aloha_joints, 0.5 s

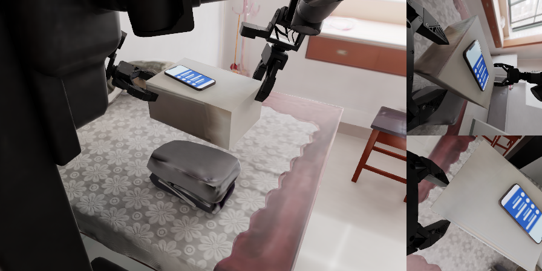R joints 71 -122 -45 -85 -24 -17 61, 421 -302 249, -15 27 -95, 88 47 -1, 86. L joints 21 27 -22 -136 -1 33 -32, 309 -26 242, 43 -78 -45, -88 -48 0, 103. Camera -463 -568 749, 72 37 -59, 46 -89 1
[0.366, 0.473, -0.384, -2.370, -0.022, 0.571, -0.550, 1.00, 1.237, -2.127, -0.779, -1.486, -0.415, -0.290, 1.068, 0.83]

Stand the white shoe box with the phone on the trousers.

[0.539, 0.513, -0.475, -2.456, -0.101, 0.476, -0.458, 1.00, 1.119, -1.892, -0.712, -1.775, -0.292, -0.219, 1.070, 0.78]
